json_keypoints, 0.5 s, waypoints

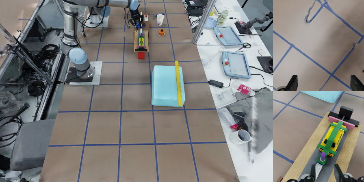R 460 6 173, 29 -54 -79, -88 -48 1, 34. L 378 604 282, 0 0 -100, 61 -79 0, 87. Camera 434 -1117 997, 0 49 -87, 100 -1 -1
{"right": {"points": [425.5, 71.0, 267.2, 484.0, 18.6, 172.4, 436.1, -7.4, 172.8]}, "left": {"points": [378.3, 604.2, 402.3, 410.5, 562.0, 282.1, 345.2, 647.0, 282.5]}}

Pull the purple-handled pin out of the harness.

{"right": {"points": [426.4, 69.8, 265.2, 484.9, 17.4, 170.4, 437.2, -8.4, 170.8]}, "left": {"points": [374.3, 612.4, 405.2, 407.4, 570.7, 285.0, 340.2, 654.6, 285.4]}}
